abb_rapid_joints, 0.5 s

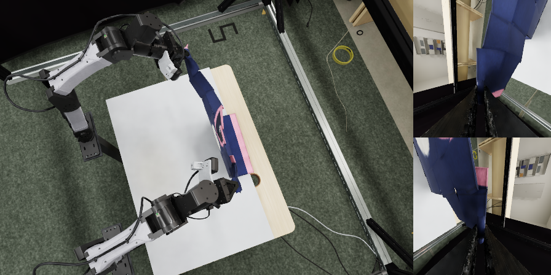R joints 11 101 117 -52 6 -79, 482 -173 365, 81 6 -59, 59 -8 80, 12. L joints 6 104 125 -59 9 87, 481 278 369, 78 -7 -63, -63 -12 -77, 12. Camera 383 -209 1218, 8 23 -97, 94 -33 0
T_ROB_R: MoveAbsJ [10.8,101.0,116.9,-51.5,5.5,-79.4], vmax, fine, tool0;
T_ROB_R: g_MoveTo 11.6;
T_ROB_L: MoveAbsJ [5.9,104.0,124.6,-59.4,8.6,86.8], vmax, fine, tool0;
T_ROB_L: g_MoveTo 11.5;

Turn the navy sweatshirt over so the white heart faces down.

T_ROB_R: MoveAbsJ [11.2,91.8,106.7,-65.3,0.9,-78.0], vmax, fine, tool0;
T_ROB_R: g_MoveTo 0.0;
T_ROB_L: MoveAbsJ [7.9,94.2,112.1,-70.3,11.9,92.1], vmax, fine, tool0;
T_ROB_L: g_MoveTo 0.0;
